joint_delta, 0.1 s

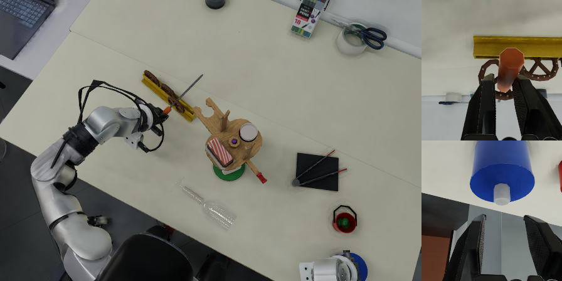R joints -83 -110 99 -31 -31 14 61, 224 -357 110, 29 -50 -82, 87 49 0, 35. L joints -62 71 -48 11 92 -51 -5, 375 221 89, 60 -18 -78, 25 97 -3, 14. Camera 106 -58 940, 29 14 -95, 45 -89 0

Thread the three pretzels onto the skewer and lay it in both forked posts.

R500500500500500500500501 L564580517450491538548486
